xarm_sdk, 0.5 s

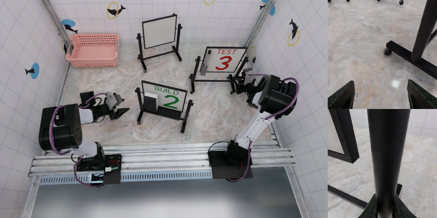R 424 -406 77, 89 36 -28, 38 -93 0, 16. L 276 199 68, 46 -79 -39, -88 -48 -6, 57. Camera -200 29 881, 48 -3 -88, -4 -100 2
right.set_servo_cartesian([424.3, -405.8, 77.0, 179.3, -73.9, 22.8])
right.set_gripper_position(147)
left.set_servo_cartesian([275.5, 198.8, 67.9, -170.9, -66.4, -69.8])
left.set_gripper_position(518)

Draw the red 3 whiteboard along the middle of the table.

right.set_servo_cartesian([420.3, -407.7, 77.4, 183.2, -73.9, 22.2])
right.set_gripper_position(0)
left.set_servo_cartesian([238.3, 177.0, 80.4, -183.4, -74.5, -69.8])
left.set_gripper_position(516)
